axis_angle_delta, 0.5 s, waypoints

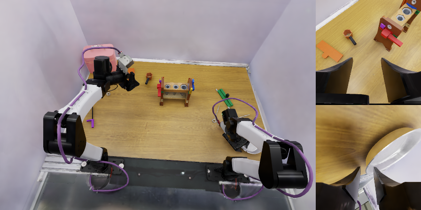R 129 -393 22, 6 -50 -86, 46 -75 47, 29. L 389 182 205, 63 -68 -37, -73 -68 0, 62. Camera -171 36 843, 54 2 -84, 6 -100 2

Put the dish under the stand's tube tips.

right position: 0.8 0.1 -0.3; rotation: 0.43 -0.89 0.17 2.3; gripper: 3.0
left position: -0.1 -0.1 0.0; rotation: 0.40 0.63 0.67 0.7; gripper: 6.1
